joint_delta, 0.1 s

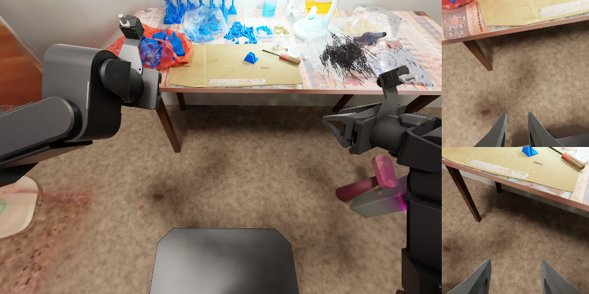R joints 2 24 -9 -131 -39 10 71, 471 -228 140, 76 35 -54, 42 -91 -1, 43. L joints 49 -43 -65 131 31 64 -88, 513 172 163, 61 -11 -78, -18 -98 0, 19. Torso joints 126. Base. Camera 220 26 445, 50 -1 -87, 1 -100 1

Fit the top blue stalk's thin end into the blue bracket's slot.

R500500500500500500500501 L500500500500500500500501 B510501500
